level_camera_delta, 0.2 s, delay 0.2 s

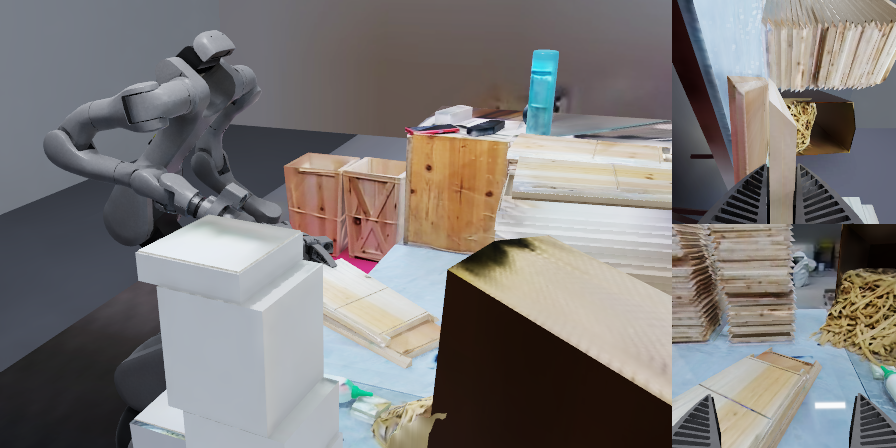R -115 640 1552, 88 36 -30, -33 2 -94, 119. L -12 776 1760, 50 -1 -86, 0 -100 0, 22. Camera 833, 0 34 94, 100 0 0

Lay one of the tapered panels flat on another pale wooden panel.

L501518500500500500478
